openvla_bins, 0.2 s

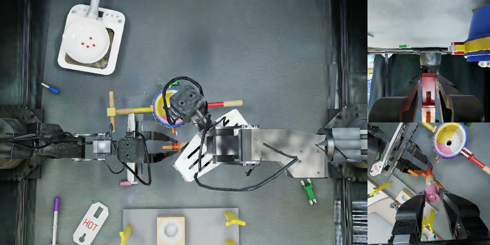R 21 52 640, -33 6 94, 73 -61 30, 22. L -25 57 740, 93 3 36, 1 -100 6, 17. Camera 849, 0 -7 -100

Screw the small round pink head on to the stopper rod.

128 128 128 118 130 155 67 128 128 128 128 128 128 9
